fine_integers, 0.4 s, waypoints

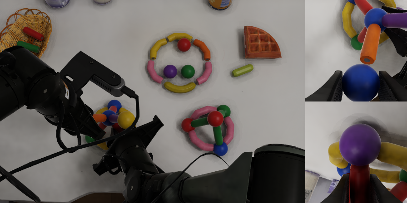R 220 83 49, 68 31 -67, -59 77 -25, 17. L 207 155 170, 9 -6 -99, -60 -80 0, 33. Camera -2 4 805, 36 1 -93, 2 -100 -1
22006,8307,4942,-8604,21387,424,1702,20691,15522,17000,29492,-9738,1604,3306

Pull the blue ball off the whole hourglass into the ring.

22159,8142,4808,-8611,21401,388,456,20100,16761,19697,29506,-9766,1612,2137
